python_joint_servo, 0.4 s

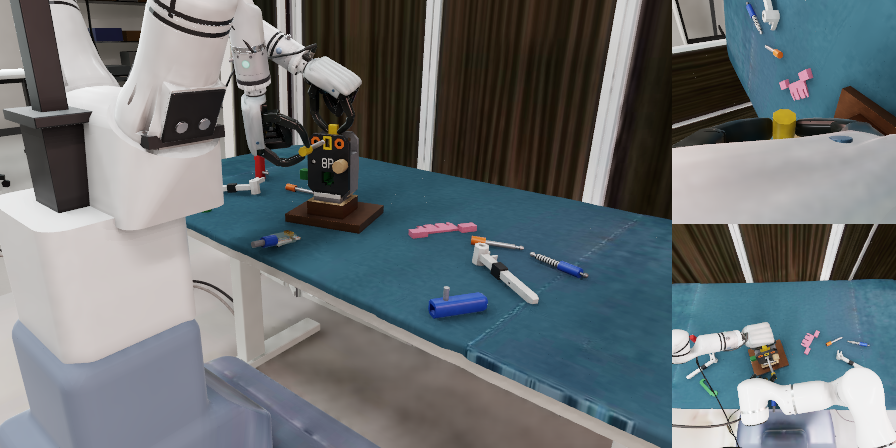R joints 102 -96 53 -82 76 75 135, 342 18 172, 51 -71 -49, -18 46 -87, 15, tips -8 100 115, -25 113 146, -24 69 86, -40 74 73, -55 78 62. L joints -84 -68 9 -66 120 44 -37, 460 57 187, -1 -1 -100, 29 -96 1, 17, tips -13 97 116, 3 116 149, 10 72 83, 28 75 80, 45 79 71. Camera -314 -648 377, 70 63 -35, 67 -74 0
right.servo_j([1.788, -1.670, 0.920, -1.430, 1.318, 1.306, 2.363])
right.gripper.move(0.015)
right.move_thumb(-0.008, 0.100, 0.115)
right.move_index(-0.025, 0.113, 0.146)
right.move_middle(-0.024, 0.069, 0.086)
right.move_ring(-0.040, 0.074, 0.073)
right.move_little(-0.055, 0.078, 0.062)
left.servo_j([-1.468, -1.184, 0.155, -1.155, 2.086, 0.764, -0.645])
left.gripper.move(0.017)
left.move_thumb(-0.013, 0.097, 0.116)
left.move_index(0.003, 0.116, 0.149)
left.move_middle(0.010, 0.072, 0.083)
left.move_ring(0.028, 0.075, 0.080)
left.move_little(0.045, 0.079, 0.071)

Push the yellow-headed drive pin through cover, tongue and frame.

right.servo_j([1.808, -1.688, 0.943, -1.291, 1.380, 1.312, 2.247])
right.gripper.move(0.000)
right.move_thumb(-0.009, 0.100, 0.116)
right.move_index(-0.025, 0.114, 0.146)
left.gripper.move(0.000)
